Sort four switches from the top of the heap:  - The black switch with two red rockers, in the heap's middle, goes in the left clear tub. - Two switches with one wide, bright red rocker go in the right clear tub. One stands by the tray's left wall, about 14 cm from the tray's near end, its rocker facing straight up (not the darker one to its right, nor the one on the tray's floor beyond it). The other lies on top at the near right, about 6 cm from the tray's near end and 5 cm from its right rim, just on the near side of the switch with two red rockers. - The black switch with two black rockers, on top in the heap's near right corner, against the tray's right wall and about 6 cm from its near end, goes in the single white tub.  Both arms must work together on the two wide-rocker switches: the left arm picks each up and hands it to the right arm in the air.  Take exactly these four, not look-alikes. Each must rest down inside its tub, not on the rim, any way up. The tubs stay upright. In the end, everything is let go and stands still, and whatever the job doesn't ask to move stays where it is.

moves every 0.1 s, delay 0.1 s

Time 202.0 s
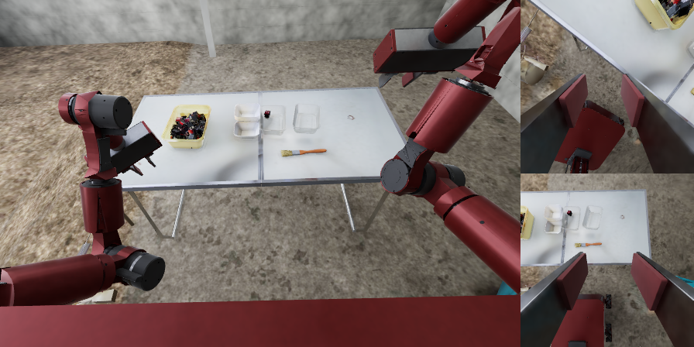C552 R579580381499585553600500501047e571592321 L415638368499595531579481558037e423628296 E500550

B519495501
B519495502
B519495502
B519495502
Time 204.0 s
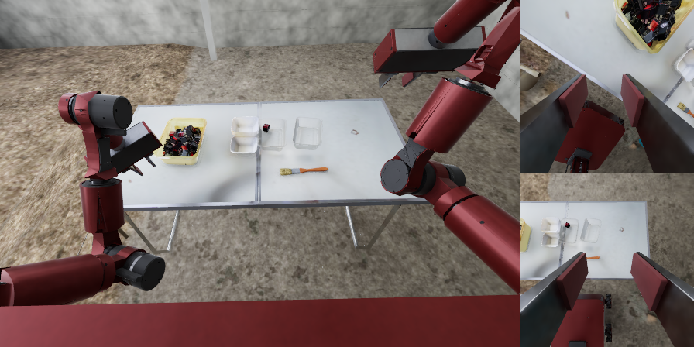C551 R576582383500585553600500500047e568594322 L412641370500595531580481558037e419631298 E500550

B519495501
B519495502
B519496502
B519495502
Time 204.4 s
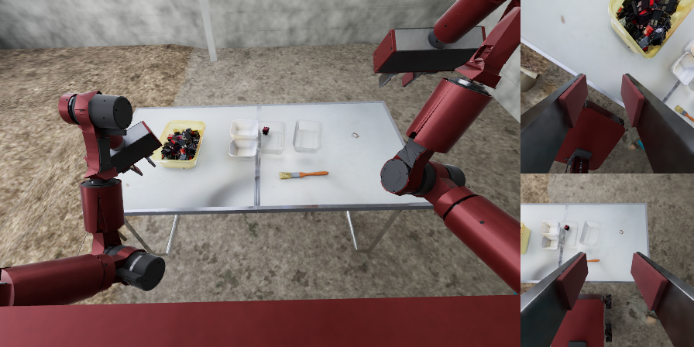C551 R579577381499585553600500501047e572589320 L415635367499595531579481559037e423626295 E500550

B518495502
B518495502
B518495501
B519495501
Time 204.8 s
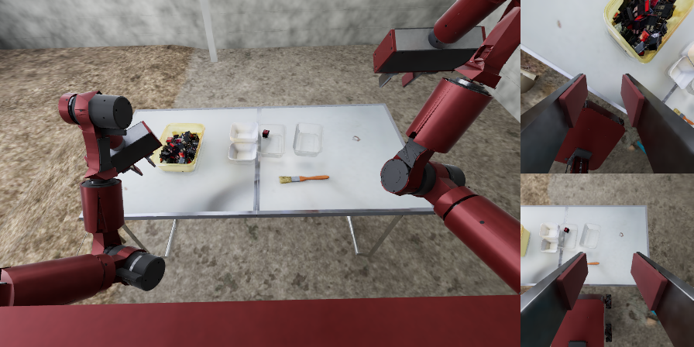C552 R574582381500585553600500500047e566594320 L410640369500595531580481558037e417630297 E500550

B519495501
B519495502
B519495502
B519495502
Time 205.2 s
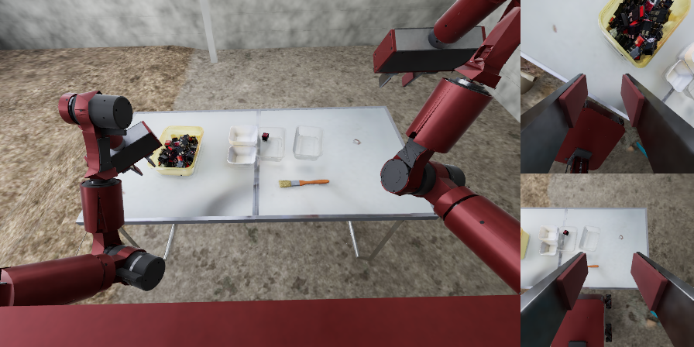C551 R574582381499585553600500501047e566594320 L410640366499595531579481558037e418630294 E500550

B519495501
B519495501
B519495502
B519495502
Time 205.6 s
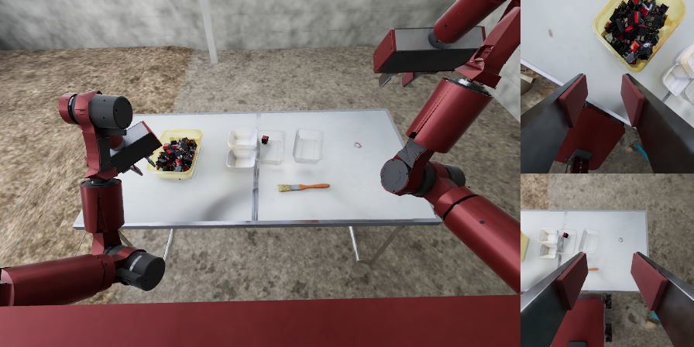C551 R577578386500585553600500501047e569590325 L414636373499595531579481558037e421626301 E500550

B519495502
B519495501
B519495501
B518495501
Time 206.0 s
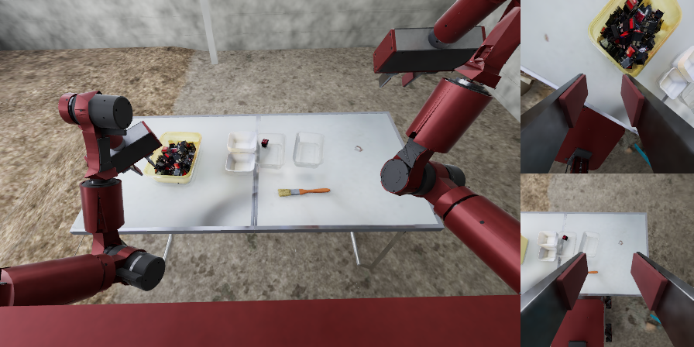C551 R577580383499585553600500501047e570591322 L414638369499595531579481558037e422628297 E500550

B518495502
B518495502
B519495502
B519495502
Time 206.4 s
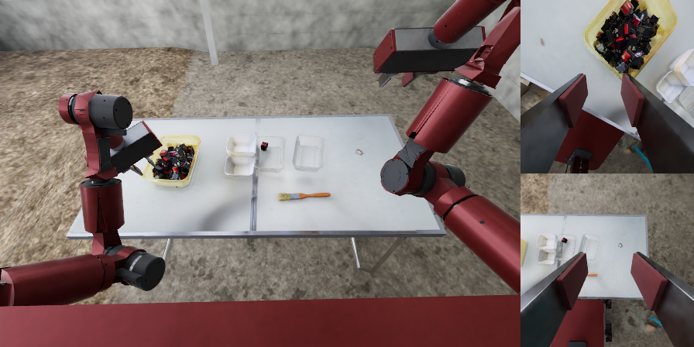C551 R573579385500585553600500501047e565591324 L409638372499595531579481558037e417628300 E500550

B519495501
B519495501
B519495501
B519495502
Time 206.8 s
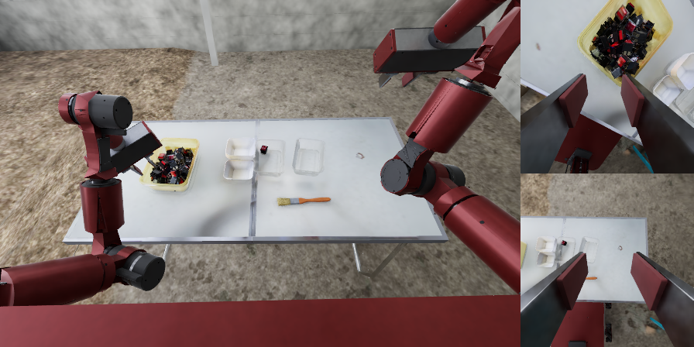C551 R576581385498585553600500503047e569593324 L412639369499595531578481560037e421629297 E500550

B519495502
B519495502
B518495502
B518495501
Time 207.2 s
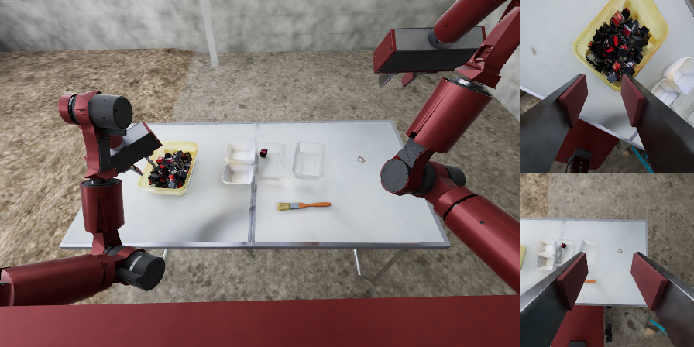C551 R576583385499585553600500501047e568595324 L412642371499595531579481558037e420632299 E500550

B519495501
B519495502
B519495502
B519495502
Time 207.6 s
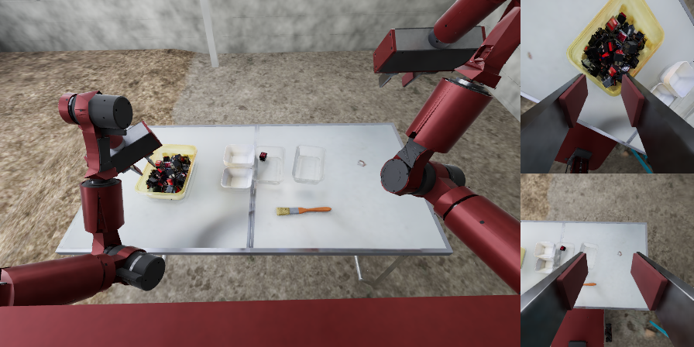C551 R575583384499585553600500501047e567595323 L411641369499595531579481558037e419631297 E500550

B519495501
B519495501
B519495501
B519495502
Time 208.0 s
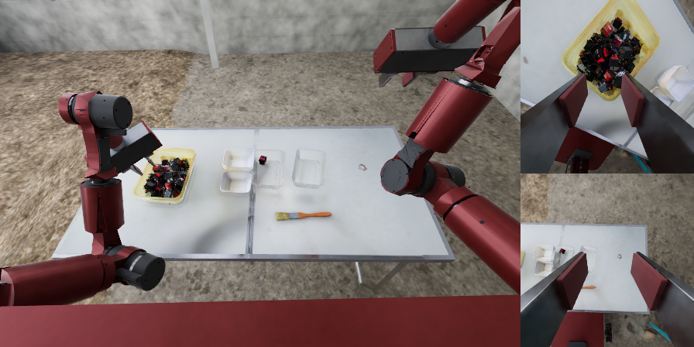C551 R575579383499585553600500501047e567591322 L411637369499595531579481558037e419628297 E500550

B518495502
B518495502
B518495502
B519495502
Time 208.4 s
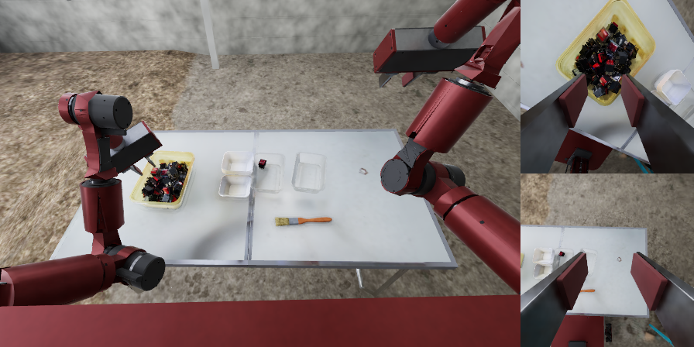C552 R574582381499585553600500501047e566594320 L410641367499595531579481558037e418631295 E500550

B519495502
B519495501
B519495501
B519495501
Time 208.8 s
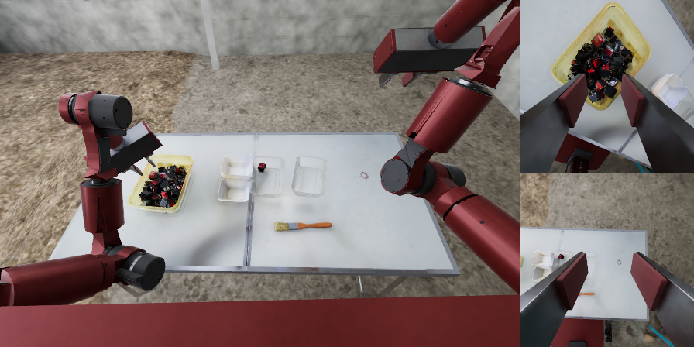C551 R576582385499585553600500501047e568594324 L413640371499595531579481558037e420630299 E500550

B519495502
B519495502
B519495502
B519495502
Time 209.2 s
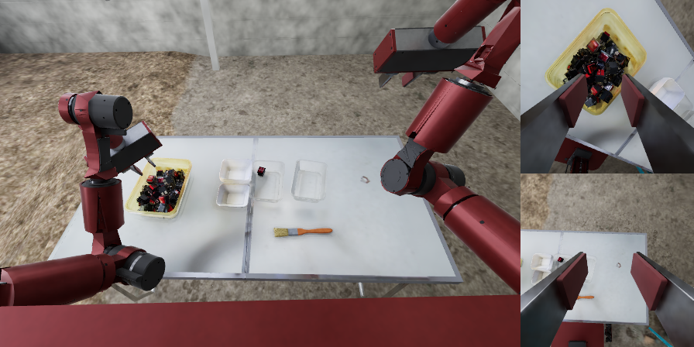C552 R576584385499585553600500501047e568596324 L412643371499595531579481558037e420633299 E500550

B514497501
B509498501
hold
hold
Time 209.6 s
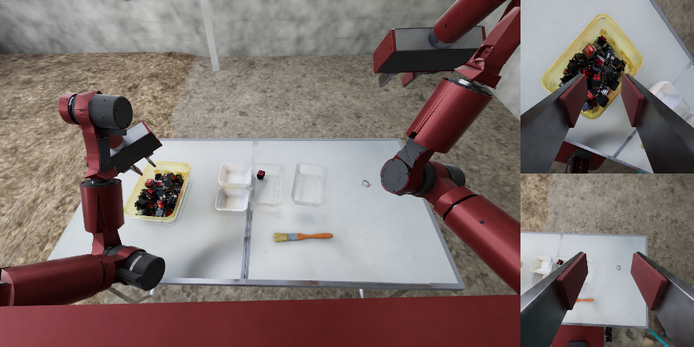C552 R575584379500585553600500500047e567596318 L411643367500595531580481557037e418633295 E500550

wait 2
L502512498495502502500e498500500
L507539493486507506500e495503498
L508557486479510509500e494505496
L504548484483507508500e495504496
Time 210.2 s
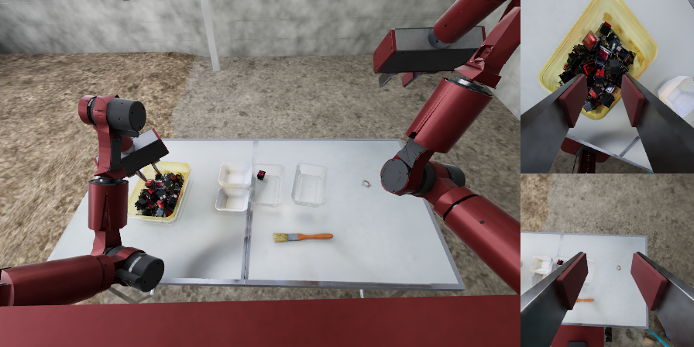C552 R575584379500585553600500500047e567596318 L413656364494599514585497553037e417633294 E500550

L501521492493503503500e498502498
L500504498
hold
hold
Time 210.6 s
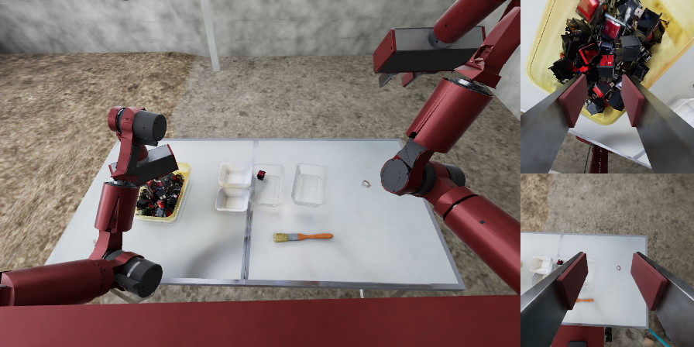C552 R575584379500585553600500500047e567596318 L414663362492599507586504550037e416635293 E500550

hold
L500504502e499500500
L498514503e497503497
L497516503e497504495
L498509500e498502498
hold
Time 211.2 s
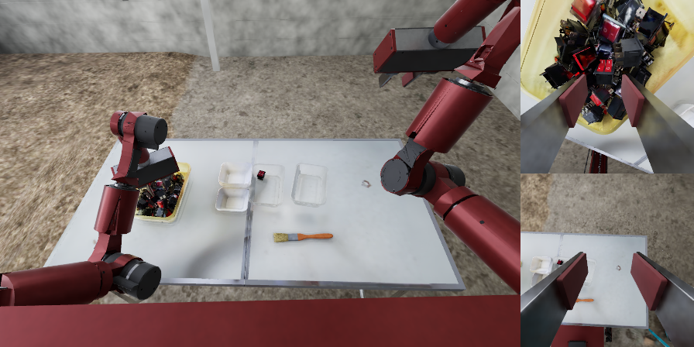C552 R575584379500585553600500500047e567596318 L413667363492599508586503550037e415636292 E500550

hold
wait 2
L501504500500501500493
L501508499500501500493
L500508499
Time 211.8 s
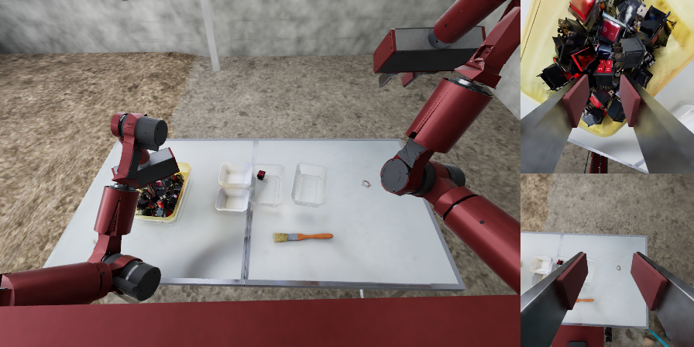C552 R575584379500585553600500500047e567596318 L413668363492599508587503550032e415636291 E500550

L499508500
L499507500
L500505500
L500503501
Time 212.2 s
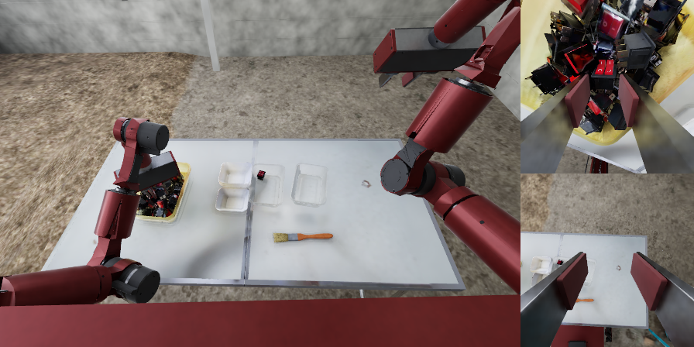C552 R575584379500585553600500500047e567596318 L413671363492599508587503550031e415637290 E500550

L500502501
L500501500500500501493
L499500500500500500493
L499500500500499500487
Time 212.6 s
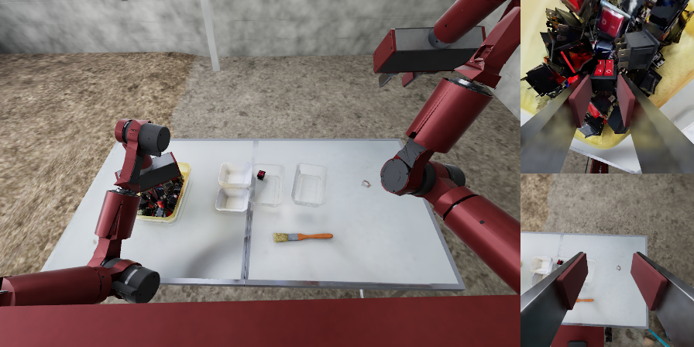C552 R575584379500585553600500500047e567596318 L413672363492599508587503549026e415638290 E500550

L500500500500499500487
L500499500500500500487
L500499500500500500493
L500500500500500500493
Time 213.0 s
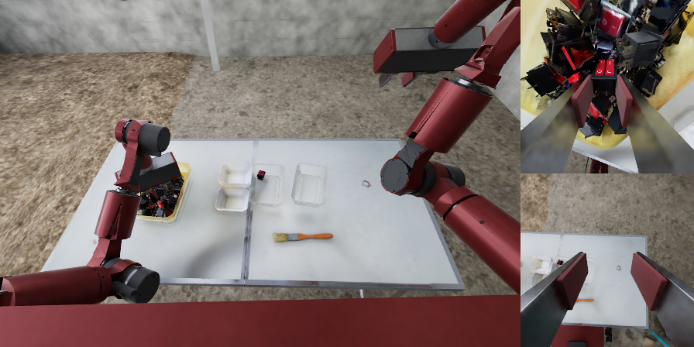C552 R575584379500585553600500500047e567596318 L413672363492599508587503550025e415638290 E500550

L501497499500500500493
L502492499
L502489499
L502488498
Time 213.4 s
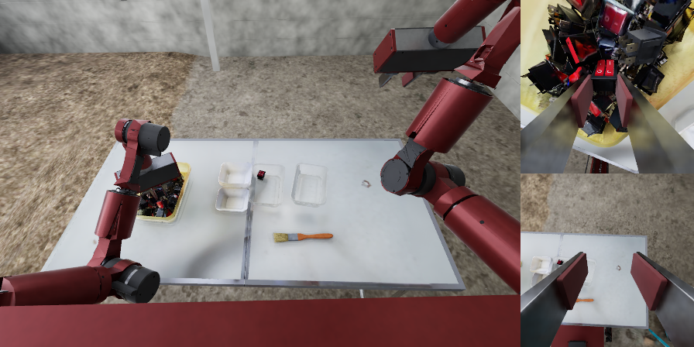C552 R575584379500585553600500500047e567596318 L413670362492599507587504550025e415637291 E500550

L504478498
L506470498
L519461502502494495490
L532456503505488489490
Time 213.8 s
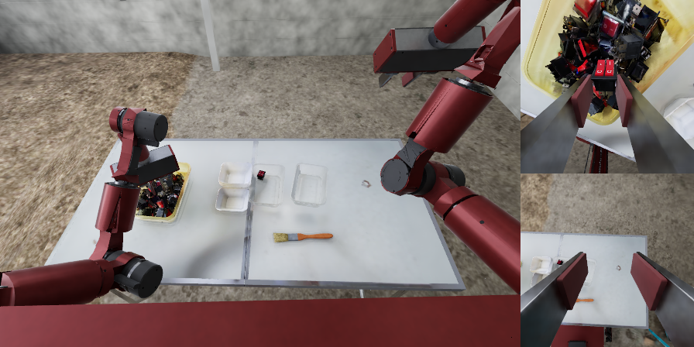C552 R575584379500585553600500500046e567596318 L417659362494600508585501553025e420633294 E500550

L542458504507487487490
L547463504506487488490
L549465504506487488490
L548465504506486487490
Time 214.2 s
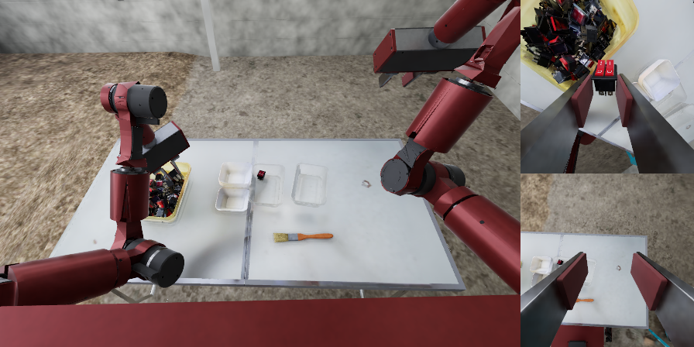C552 R575584379500585553600500500046e567596318 L436642364509598518571481568025e433626296 E500550

L528480502503493493490
L508494501
hold
hold
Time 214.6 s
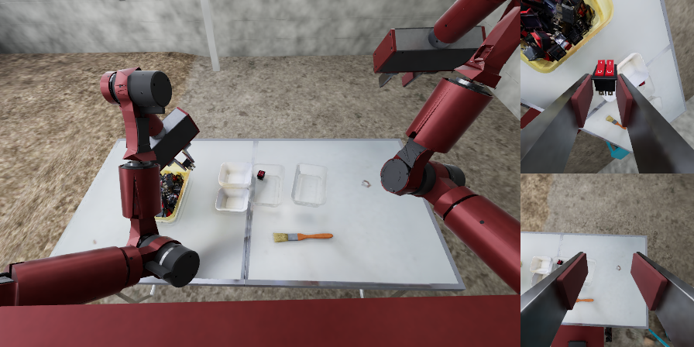C552 R575584379500585553600500500046e567596318 L444636365514596522565474572025e441622295 E500550

L504501502501499500490e500501499
L515505508e500502498
L529511515503498500490e500504497
L543517519504497500490e500506495
L556524518504497499490e500507494
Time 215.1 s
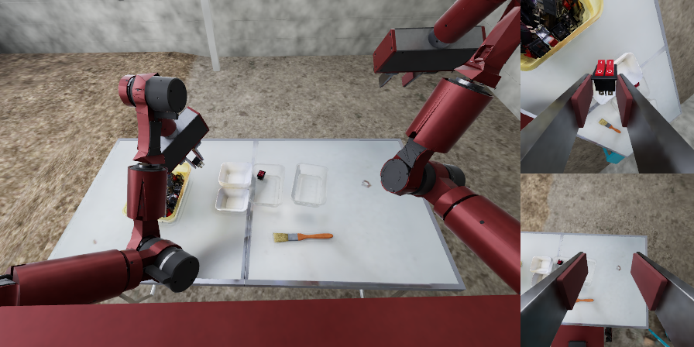C552 R575584379500585553600500500046e567596318 L454641371514595527561471574025e441624294 E500550

L565529513503497497490e500507494
L569534506502497496490e500507493
L568538498501497495490e500508492
L563539491500497495490e501507492
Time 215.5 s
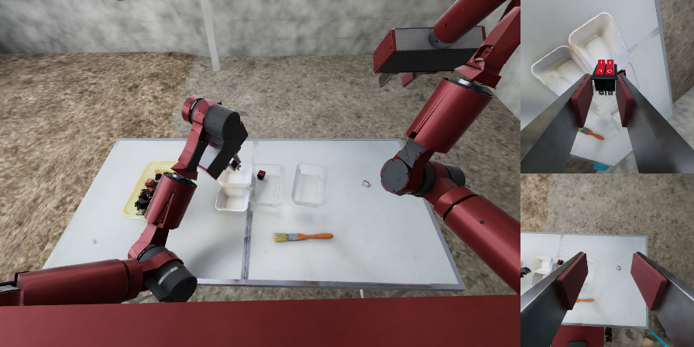C552 R575584379500585553600500500046e567596318 L483655374518593531555464576025e441626292 E500550

L553536487499497495490e501506493
L539528488499498496490e500505495
L522517491e500503497
L508506496e500501499
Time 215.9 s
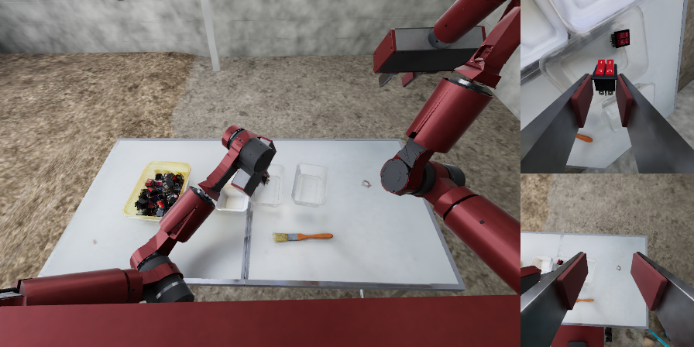C552 R575584379500585553600500500046e567596318 L500667370522593530551463578025e441629289 E500550

L502501499
hold
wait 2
L501505502
L501511503
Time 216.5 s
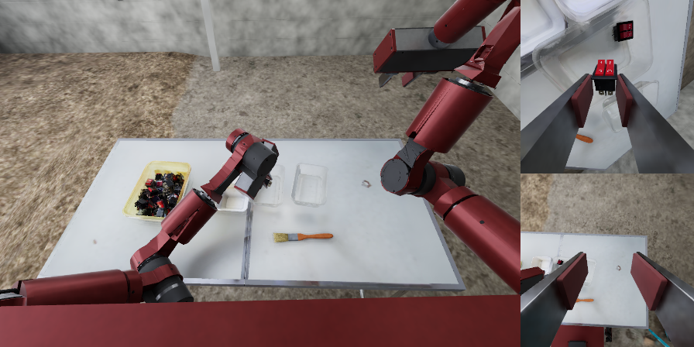C552 R575584379500585553600500500046e567596318 L501668370522593531551462578025e441629289 E500550

L501513503
L501514503
L501514503
L500513502
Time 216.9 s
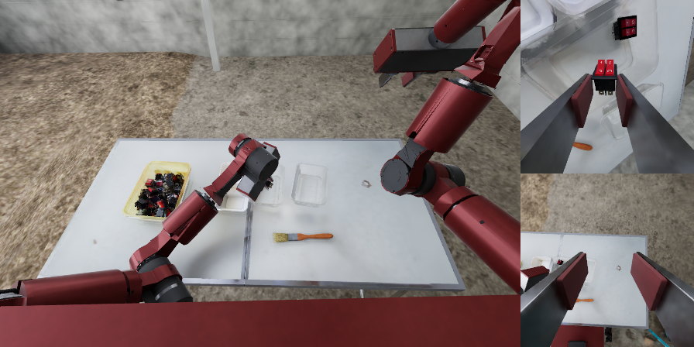C552 R575584379500585553600500500046e567596318 L502673371522592531551462577025e441629289 E500550

L500513501
L500514500
L500510500
L500509500
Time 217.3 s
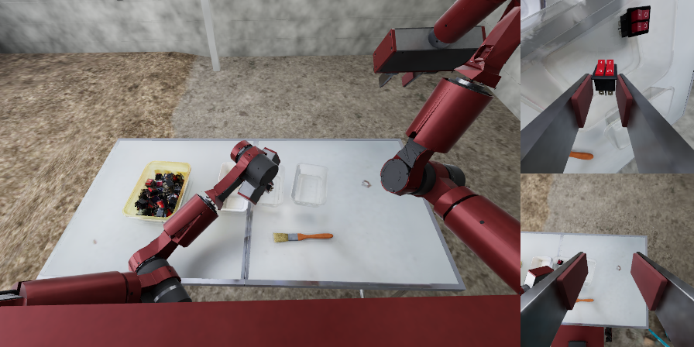C552 R575584379500585553600500500046e567596318 L502678371522593531551462577025e440630288 E500550

L500510500
L499507500500500500514
L499502500500500500512
hold
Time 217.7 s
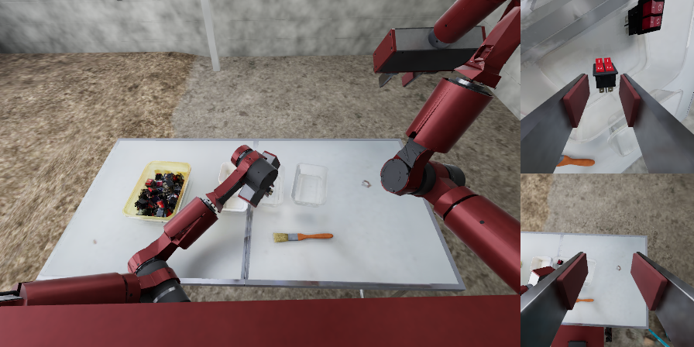C552 R575584379500585553600500500046e567596318 L502681371522593531551462577037e440631288 E500550

hold
hold
hold
L500492500
L501484500
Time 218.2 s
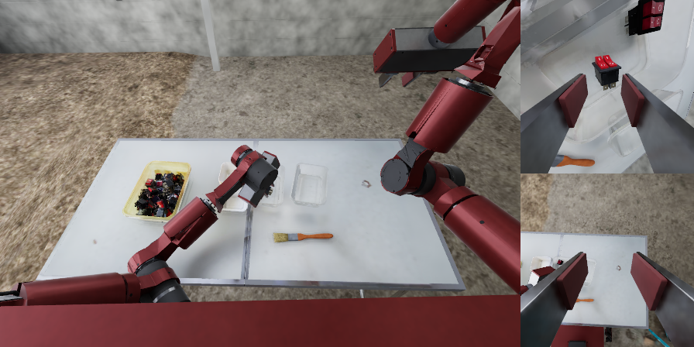C552 R575584379500585553600500500046e567596318 L502681371522593530551463577037e440630288 E500550

L501472500500500500506
L500462500500500500506
L500475501
L501492501
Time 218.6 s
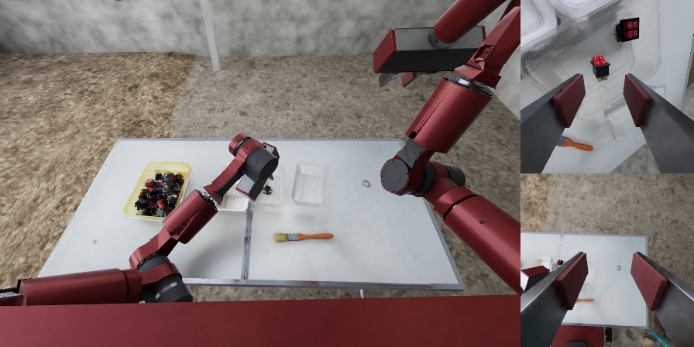C552 R575584379500585553600500500046e567596318 L501670371521593531551463578042e441629290 E500550

hold
hold
hold
L490500502499498502500e499500500
L465501507498494507500e499499501
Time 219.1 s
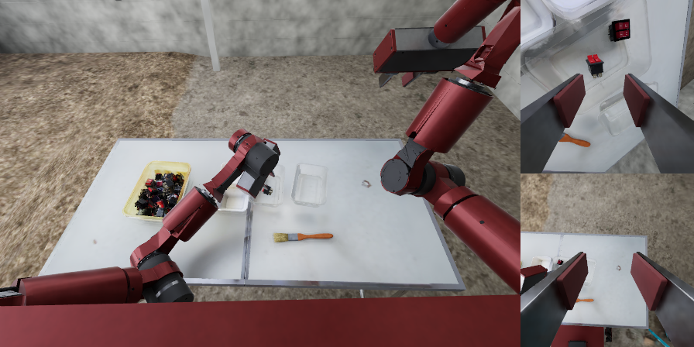C552 R575584379500585553600500500046e567596318 L501669371521593530550463578042e441628290 E500550

L433501510496489513500e497499501
L408498506494483517500e497498503
L394495496490479520500e496497504
L392492482487478520500e497496505
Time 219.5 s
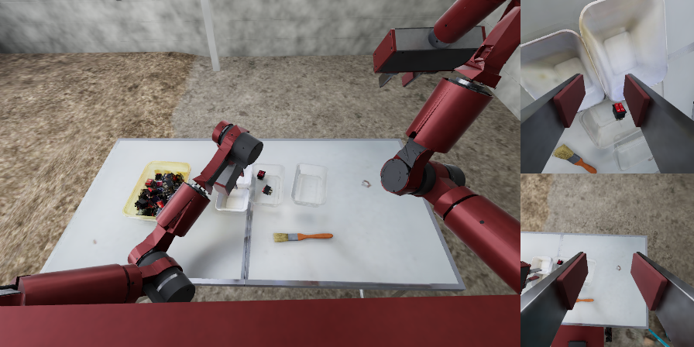C552 R575584379500585553600500500046e567596318 L470670373496597524540480589042e441628291 E500550

L402488471486478518500e497496504
L419486464486479515500e498496504
L442487466488483511500e499496503
L467491477492489506500e499497502
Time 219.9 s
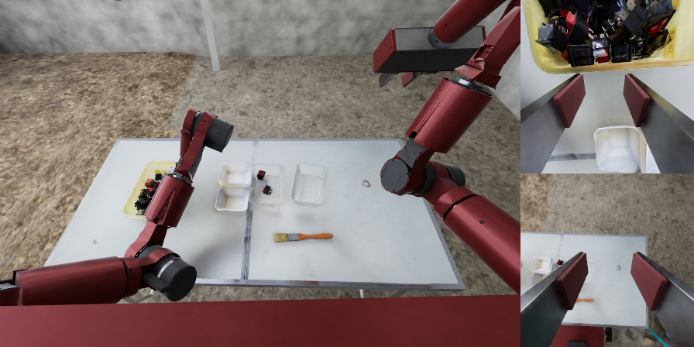C552 R575584379500585553600500500046e567596318 L429665359466594495510508599042e439626292 E500550

L489496491497496502500e499498502
L498499499
hold
hold
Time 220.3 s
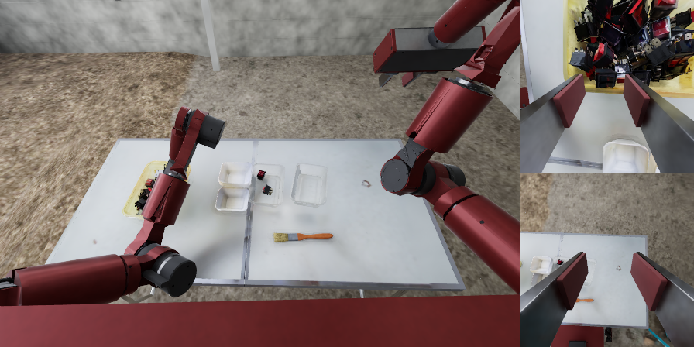C552 R575584379500585553600500500046e567596318 L426664356465593491505511599042e439626293 E500550

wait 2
L498505500
L497511499
L496513499500499500500
L497509499
L497508500
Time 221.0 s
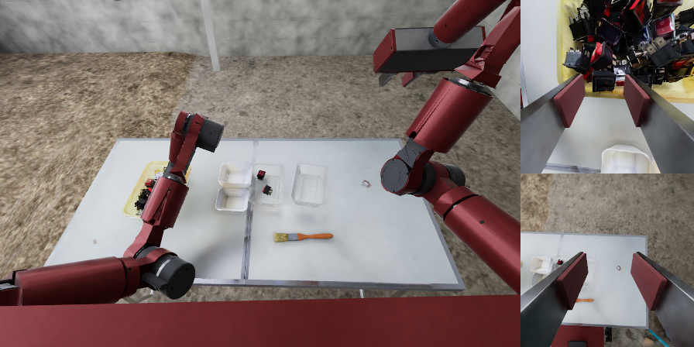C552 R575584379500585553600500500046e567596318 L425667357465593492505510599042e438628292 E500550

L496511499
L495510499
L497508499
L498505499
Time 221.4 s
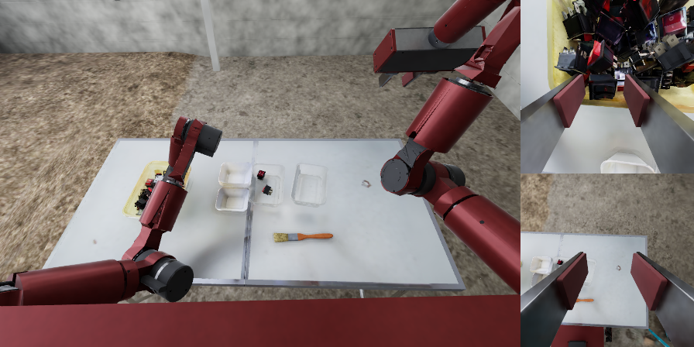C552 R575584379500585553600500500046e567596318 L423671357465593492505510599042e437629291 E500550

L499503499
L499501500500500500493
L500500500500499500493
L500500500500500500487
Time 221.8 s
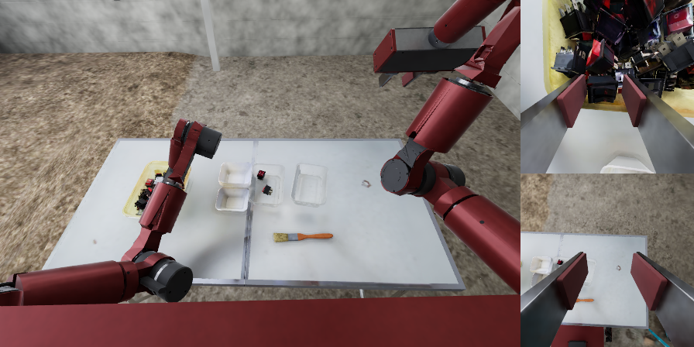C552 R575584379500585553600500500046e567596318 L423672356465593492505510599037e436630290 E500550

L500499500500500500487
L500499500500500500487
L500499500500500500493
L500500500500500500493
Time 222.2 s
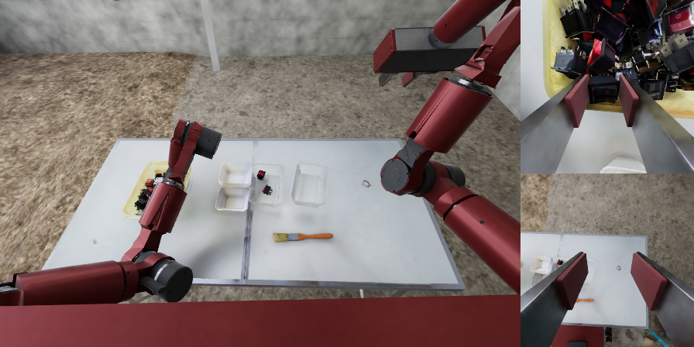C552 R575584379500585553600500500046e567596318 L423672356465593492505511599031e436630290 E500550

L500494500500500500493
L500489500
L500475500
L500463501
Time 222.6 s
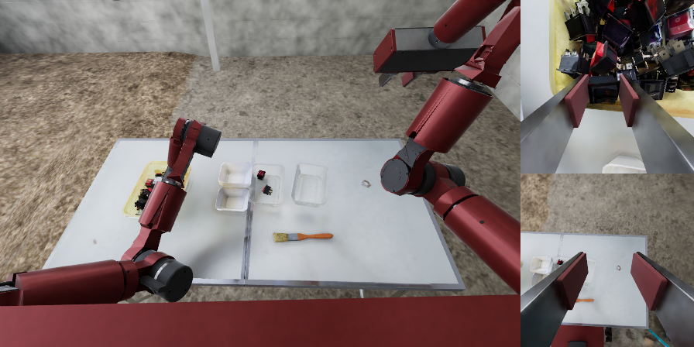C552 R575584379500585553600500500046e567596318 L422668355465593490504512599031e437628292 E500550

L516457503500507497490
L531455504499515493490
L521473503500510495490
L506492501
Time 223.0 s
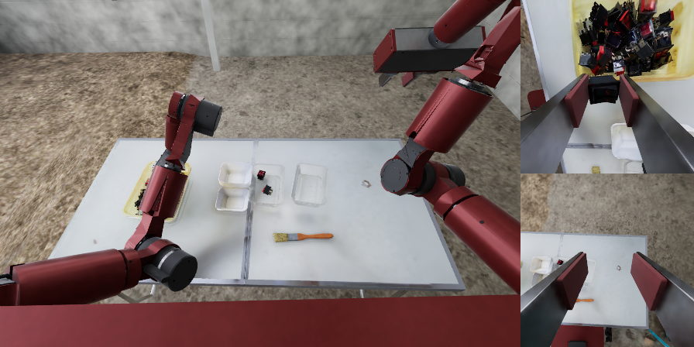C552 R575584379500585553600500500046e567596318 L431651357470595496519510598031e440623295 E500550

hold
hold
hold
L505502503500503499490e499500500
L518508509500511496490e498501500
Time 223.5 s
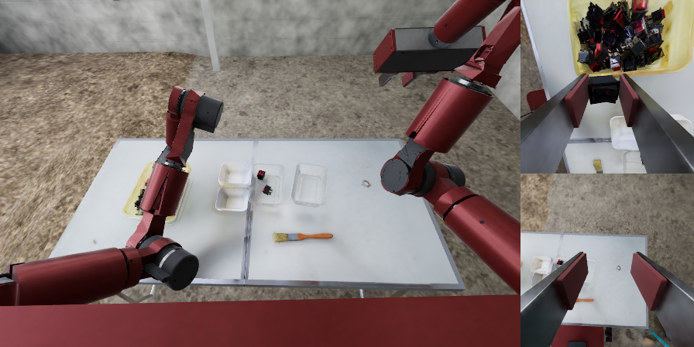C552 R575584379500585553600500500046e567596318 L431652357470595496519510598031e441622296 E500550

L534516515500520492490e497503499
L549523515500526489490e496504499
L559526511500529487490e496505498
L563526504499529487490e496505498
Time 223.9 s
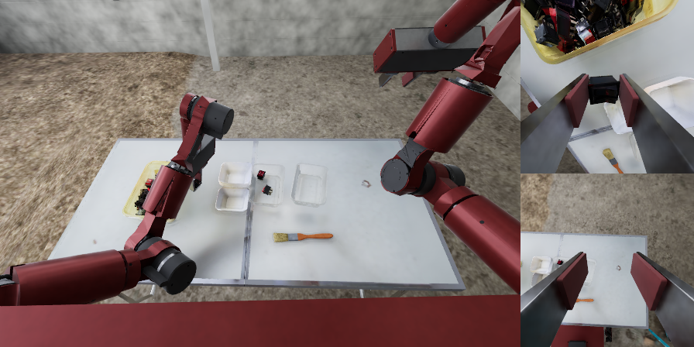C552 R575584379500585553600500500046e567596318 L451661364486599504554504584031e439624295 E500550

L559524497498526488490e496504499
L547519493498520490490e496503499
L529511493498512493490e498502499
L511504497499505497490e499500500
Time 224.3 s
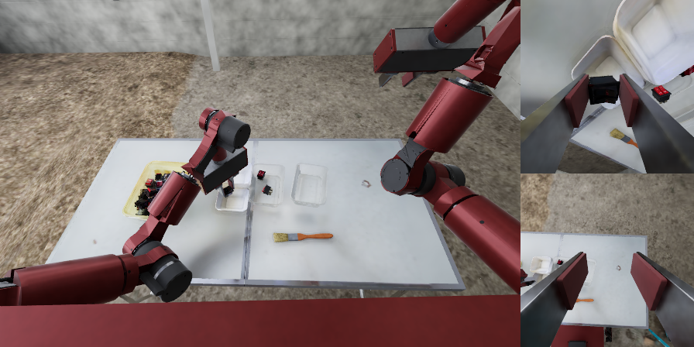C552 R575584379500585553600500500046e567596318 L471669362502600503576497564031e438625295 E500550

L502501500
hold
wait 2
L501505500
L501511500502500499490
